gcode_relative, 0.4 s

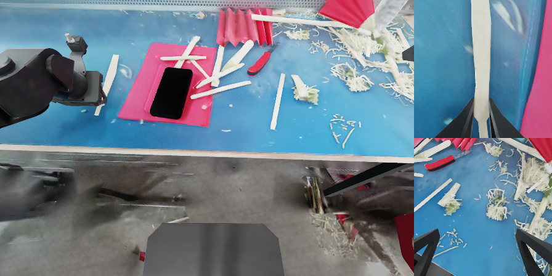R 520 -366 174, 58 27 -77, 42 -91 1, 99. L 536 300 18, 42 0 -91, 0 -100 0, 18. Base. Camera 219 25 373, 50 0 -87, 0 -100 0

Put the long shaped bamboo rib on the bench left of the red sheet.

T2 G91 G1 X1.9 Y2.3 Z-3.0 A0.1 B-0.3 C0.2 S0.0
